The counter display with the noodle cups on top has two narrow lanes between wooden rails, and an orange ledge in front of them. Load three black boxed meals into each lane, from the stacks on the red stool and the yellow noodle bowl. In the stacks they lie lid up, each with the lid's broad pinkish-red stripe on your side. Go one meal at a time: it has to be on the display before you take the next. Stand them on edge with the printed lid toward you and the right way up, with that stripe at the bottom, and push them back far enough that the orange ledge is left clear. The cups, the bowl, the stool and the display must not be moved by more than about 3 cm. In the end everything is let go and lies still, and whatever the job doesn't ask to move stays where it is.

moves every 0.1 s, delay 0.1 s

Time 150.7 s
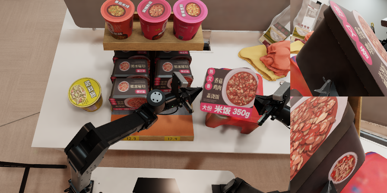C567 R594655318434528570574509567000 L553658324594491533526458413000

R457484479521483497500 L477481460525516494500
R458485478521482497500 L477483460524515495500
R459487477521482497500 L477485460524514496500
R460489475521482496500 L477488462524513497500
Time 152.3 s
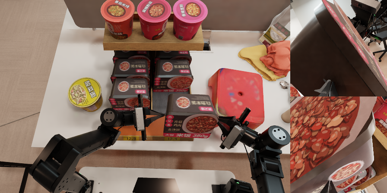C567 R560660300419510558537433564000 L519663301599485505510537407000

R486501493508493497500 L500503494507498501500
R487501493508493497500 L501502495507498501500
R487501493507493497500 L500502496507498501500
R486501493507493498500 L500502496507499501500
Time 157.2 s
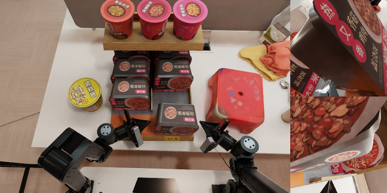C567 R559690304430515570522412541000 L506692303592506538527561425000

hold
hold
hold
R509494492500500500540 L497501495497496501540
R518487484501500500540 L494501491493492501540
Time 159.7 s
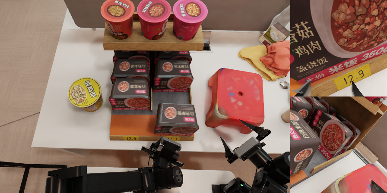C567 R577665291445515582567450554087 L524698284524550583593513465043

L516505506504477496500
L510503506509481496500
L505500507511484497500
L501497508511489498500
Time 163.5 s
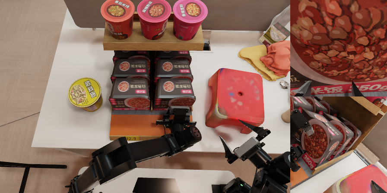C567 R576665290444514582567451555087 L533701321499539592600507498043

L498498501
L498498501
L499498501
L499498501
L499498501
L499498501
L499498501
L499498501
hold
L499493489501499499540
L498487478501500499540
L494479469500501499530
L492478462497504500512
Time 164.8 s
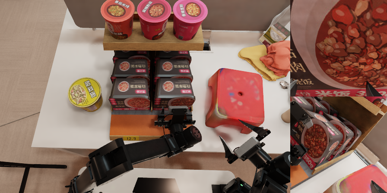C567 R576665290444514582567451555087 L530695320494534594600506504079

L491481463495506502500
L489483468494505502500
L490489474494505502500
L492494476494505503500
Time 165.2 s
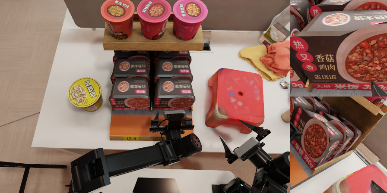C567 R576665290444514582567451555087 L524682311494533594600505505086

L499503482494506503500
L504510486495506502500
L506513488495506502500
L507513489495506502500
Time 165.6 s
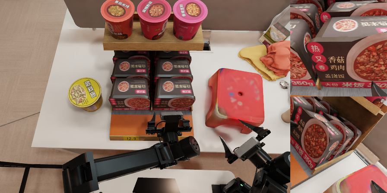C567 R576665290444514582567451555087 L521678309493533594600505505086

L508512489495505501500
L508512489495505501500
L506510491495505501500
L503508495497503501500
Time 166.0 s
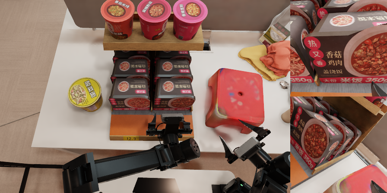C567 R576665290444514582567451555087 L522680307496536593600506502086

L502505497
L501502498
hold
hold
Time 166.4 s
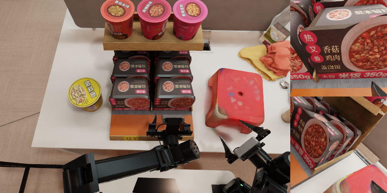C567 R576665290444514582567451555087 L523681306497537593600507500086

hold
hold
hold
hold
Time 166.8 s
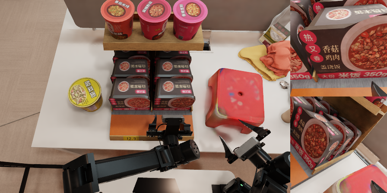C567 R576665290444514582567451555087 L523681306497537593600507500086

hold
hold
hold
hold
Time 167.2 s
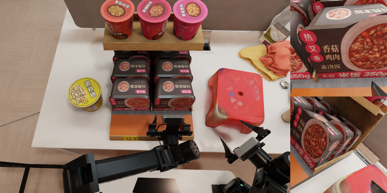C567 R576665290444514582567451555087 L523681306497537593600507500086

hold
hold
hold
hold
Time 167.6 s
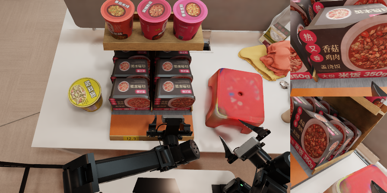C567 R576665290444514582567451555087 L523682306497537593600507500086

done
